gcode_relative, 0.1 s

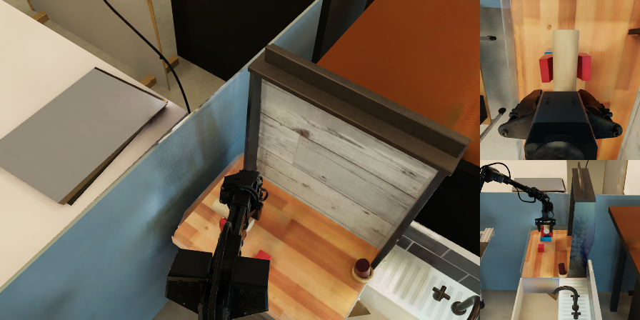R 322 177 91, -3 -1 -100, 100 6 -4, 47. Camera 35 -24 843, 44 34 -83, 60 -80 0

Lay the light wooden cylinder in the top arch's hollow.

G91 G1 X-12.9 Y1.7 Z13.5 A-0.5 B1.3 C-0.3 S48.0
